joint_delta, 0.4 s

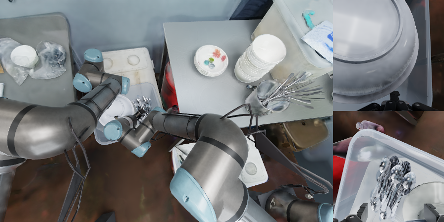R joints 131 -19 75 -151 -121 10, 558 78 -244, 38 -34 -86, -40 78 -49, 88. L joints 68 -18 62 -119 -87 -33, 717 263 -250, -22 15 -97, -16 97 18, 0. Camera 259 88 701, 31 -18 -93, -22 -97 11

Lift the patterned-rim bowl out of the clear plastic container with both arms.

R500487502498499508499 L501493496515492507500
